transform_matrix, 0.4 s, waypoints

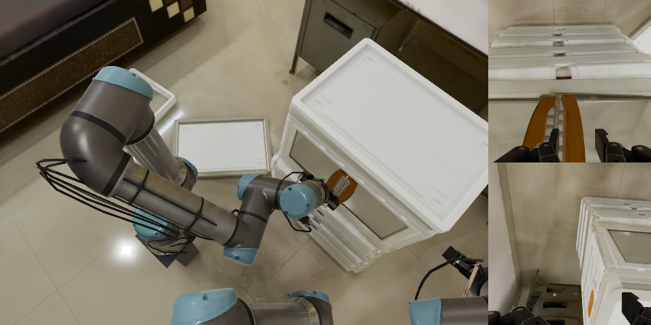R 378 -371 837, 49 -1 -87, 1 100 0, 87. L 420 -14 613, 59 -4 -81, 10 99 2, 44. Camera -7 -60 1572, 31 27 -91, 66 -75 0
right matrix: -0.870 0.014 0.492 0.378 0.011 1.000 -0.009 -0.371 -0.492 -0.003 -0.870 0.837; gripper: 0.087
left matrix: -0.804 0.099 0.586 0.420 0.090 0.995 -0.044 -0.014 -0.588 0.017 -0.809 0.613; gripper: 0.044

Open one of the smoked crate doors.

left matrix: -0.804 0.098 0.587 0.452 0.090 0.995 -0.044 -0.018 -0.588 0.017 -0.808 0.587
